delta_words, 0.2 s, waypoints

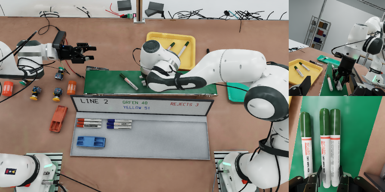R 44 998 450, 1 100 -1, 23 -1 -97, 34. L -232 835 537, 100 0 1, 0 -35 -94, 76. Camera 1092, 3 94 34, 100 -3 0

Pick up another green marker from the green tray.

R left 5 down 6 away 3 tipaway 0 close 33 L right 0 open 1
